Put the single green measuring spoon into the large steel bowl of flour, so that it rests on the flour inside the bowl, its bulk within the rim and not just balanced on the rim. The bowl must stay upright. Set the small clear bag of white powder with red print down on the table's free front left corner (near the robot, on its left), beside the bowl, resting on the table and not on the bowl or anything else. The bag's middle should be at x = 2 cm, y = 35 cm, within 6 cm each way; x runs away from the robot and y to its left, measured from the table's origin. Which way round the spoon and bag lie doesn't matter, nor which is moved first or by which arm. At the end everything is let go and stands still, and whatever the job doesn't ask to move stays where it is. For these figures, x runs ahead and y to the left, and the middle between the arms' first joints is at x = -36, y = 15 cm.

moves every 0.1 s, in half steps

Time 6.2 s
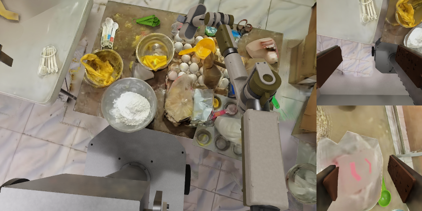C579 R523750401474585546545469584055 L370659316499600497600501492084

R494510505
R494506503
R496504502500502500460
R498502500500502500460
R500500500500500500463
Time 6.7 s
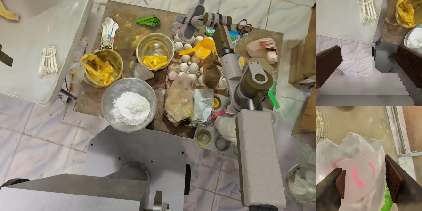C579 R523752402475585546546469583039 L370659316499600497600501492084

R502500500500500500463
R500500500500500500463
R500496500
R500490500
R500480502
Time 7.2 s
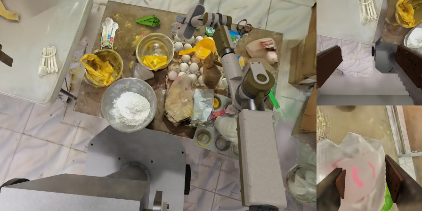C579 R522751401475585546546469583039 L370659316499600497600501492084

R500474502
R500470502
R500470502
R502482504
R502496502
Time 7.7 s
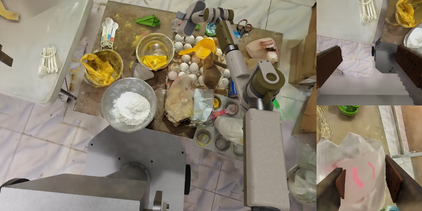C579 R522745402475585546546469583039 L370659316499600497600501492084

hold
hold
R494490499
R481462494498498500490
R470430485
R468410477
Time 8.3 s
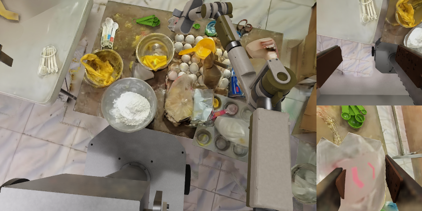C579 R517735399474586544546471584039 L370659316499600497600501492084

R475408472
R485418471
R494446480502500500490
R499478494
R500496500
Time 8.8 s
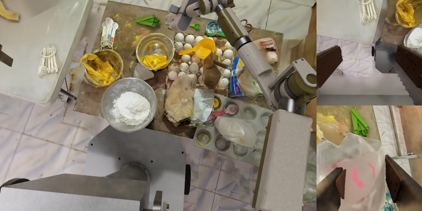C579 R514722393474586545545470584039 L370659316499600497600501492084

hold
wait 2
R487500493
R452504478498498498490
R404508457494494499490
R361508434492492499490
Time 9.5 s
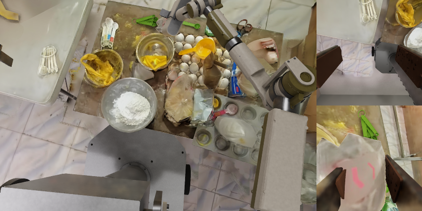C579 R501723387475587542544472585039 L370659316499600497600501492084

R331508413492490499490
R313504393494488497490
R314500377496490496490
R306494361498490496490
R316488354502490496490
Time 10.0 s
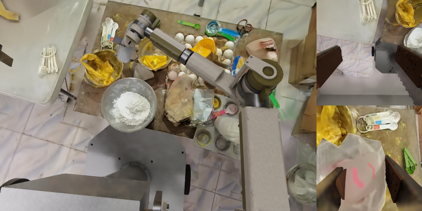C579 R454723356475590536537475589039 L370659316499600497600501492084

R327480349504490500490
R348474353506492501490
R369472363508494503490
R388470376509496505490
R410472394507496505490
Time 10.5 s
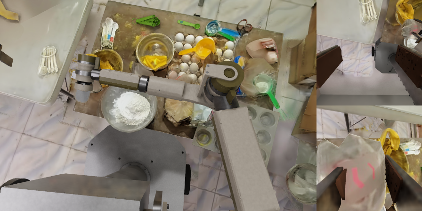C579 R420717321471587540535470589039 L370659316499600497600501492084

R437478421505496506490
R464486453
R486494483
R496498496
R500500500
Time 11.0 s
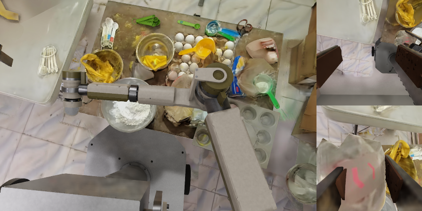C579 R413714312469586541534470589039 L370659316499600497600501492084

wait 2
R496518502
R491560507502500502490
R488608503
R489638493
R492634481
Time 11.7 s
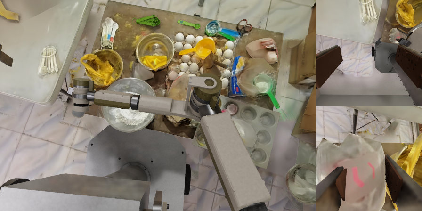C579 R411736314468585543534468588038 L370659316499600497600501492084

R496594476498500498490
R499540486
R498508496
hold
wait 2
R500512500
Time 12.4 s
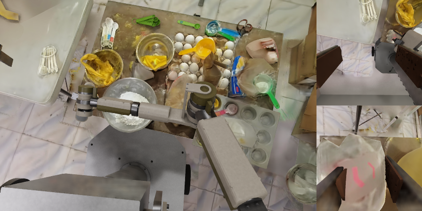C579 R410745312469585542534469589038 L370659316499600497600501492084

R500522500
R500524498
R500518498
R500514498
R500516498
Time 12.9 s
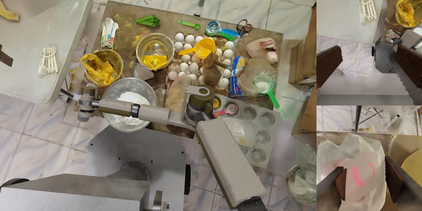C579 R410750312469585542534469589038 L370659316499600497600501492084

R500514500
R500510500
R500504500498500500525
R502500500498500500525
R502500500500500500519
